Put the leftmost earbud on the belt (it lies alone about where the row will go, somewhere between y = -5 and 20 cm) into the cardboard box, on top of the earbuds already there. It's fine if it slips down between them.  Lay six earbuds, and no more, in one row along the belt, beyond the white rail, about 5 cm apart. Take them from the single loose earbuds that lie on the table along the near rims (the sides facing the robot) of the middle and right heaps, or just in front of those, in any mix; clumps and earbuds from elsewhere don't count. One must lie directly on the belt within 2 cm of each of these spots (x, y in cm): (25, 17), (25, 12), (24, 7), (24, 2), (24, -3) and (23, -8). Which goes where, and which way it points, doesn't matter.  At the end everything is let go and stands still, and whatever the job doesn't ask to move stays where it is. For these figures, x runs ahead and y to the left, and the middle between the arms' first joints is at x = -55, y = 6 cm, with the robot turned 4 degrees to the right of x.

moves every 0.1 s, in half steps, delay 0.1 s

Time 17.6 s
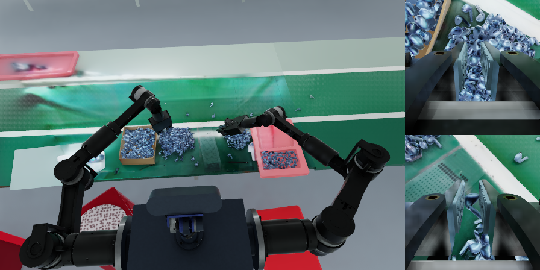C556 R512765442452575546565494576015 L444760435499594535592487538015

R412508595513532511500 L463506614529540514500
R416518593513532513500 L466528606527536516500
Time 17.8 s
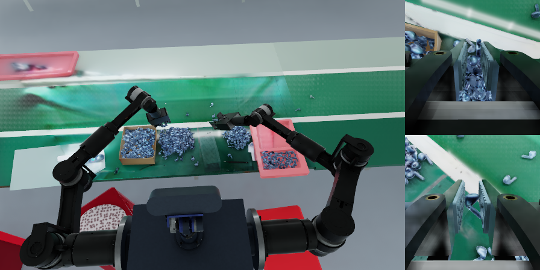C556 R506766451455571554573494569015 L441761444500590543596488525015

R414522591515528513500 L468548600525534516500
R419528585513526515500 L475560585521528515500
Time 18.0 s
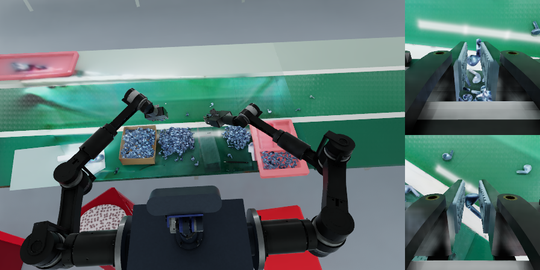C556 R497768462459566563581495558015 L437764456501585552599492510015

R419528581513526517500 L480568571519522513500
R438534558509516511500 L491558550512512507500
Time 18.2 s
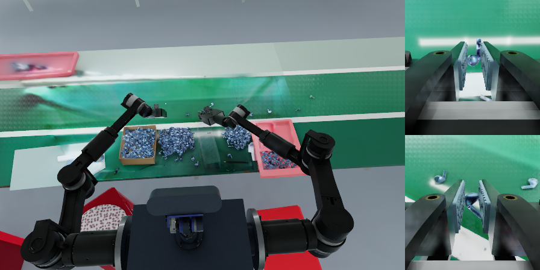C556 R490770472462560571588499548015 L434771465502581559600498499015

R456536535506504504500 L496546532504504502500
R474534524 L503532522
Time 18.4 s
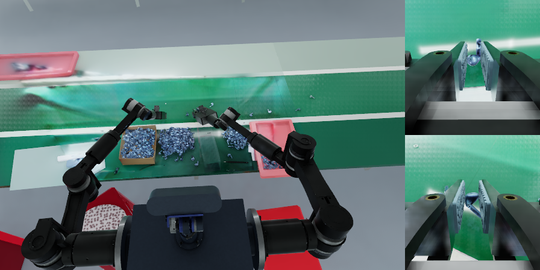C556 R483774477463556574590500545015 L433777470503579561600500496015

R485532517 L503528518
R490516507 L503514510
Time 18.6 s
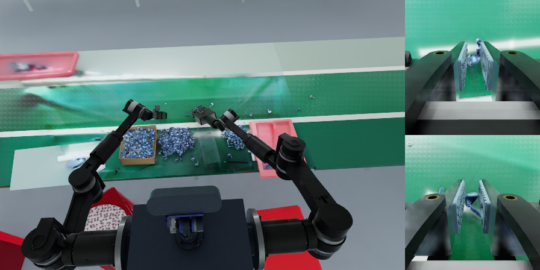C556 R483779482464556575590499544015 L433781473503579562600500495015

R492502498
hold
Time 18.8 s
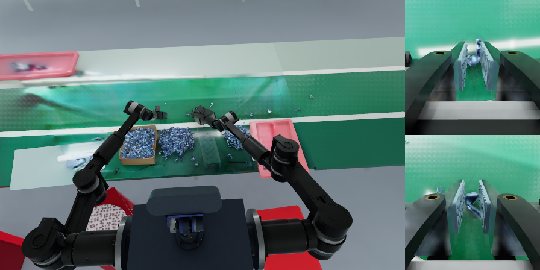C556 R481779481464556575590500544015 L433782473503579561600500496015

hold
hold
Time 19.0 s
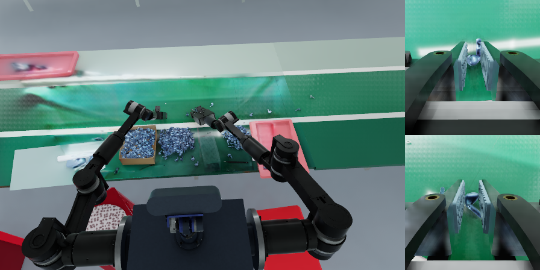C556 R481779481463556575590500544015 L433782473503579561600500496015

hold
R502500500500500500516 L500500500500500500516
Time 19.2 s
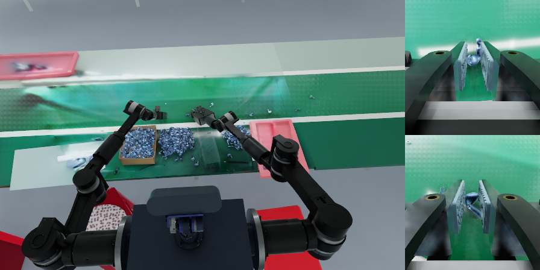C556 R481779481463556575590500544015 L433782473503579561600500496015

R504500500500500500516 L498500500500500500516
R511480489500500498513 L495478486498500500512
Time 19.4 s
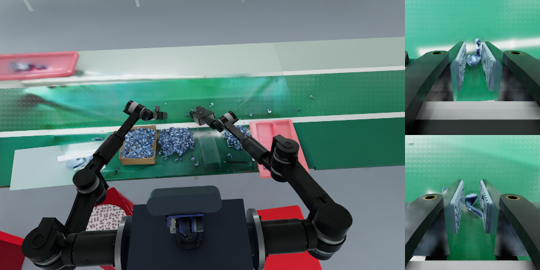C556 R480779481463555574590500544021 L433782473503579561600500495022

R519460477498500498505 L496458472
R547450451496500494500 L503438444496510504500
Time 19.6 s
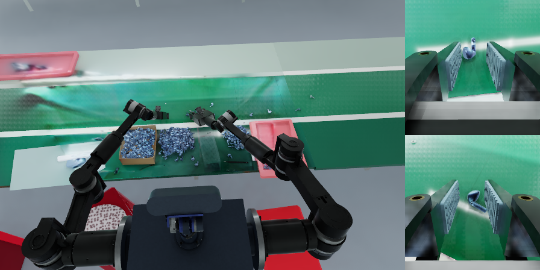C556 R481777478463556574590501544028 L434779471503579561600500495028

R563452422492502496500 L519424419492518506500
R578458409490500493500 L528428402490522505500
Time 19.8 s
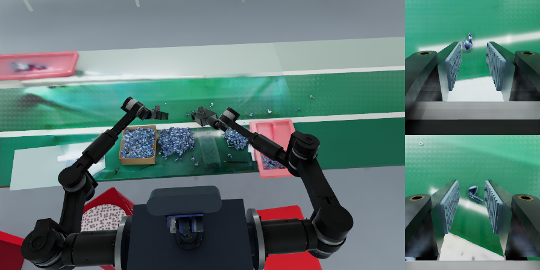C556 R485771470463559572590502544028 L435771463505581559599501489028

R580464401489500491500 L535438392490526505500
R582478397488502493500 L537462384488528505500
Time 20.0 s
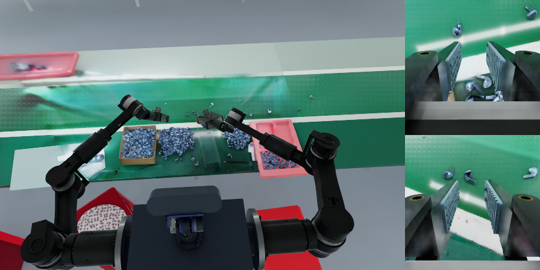C556 R493767460465563570590501544028 L439764452509583555598503481028

R581490393488502493500 L540484376488530505500
R581496393488502493505 L542494372490532503500
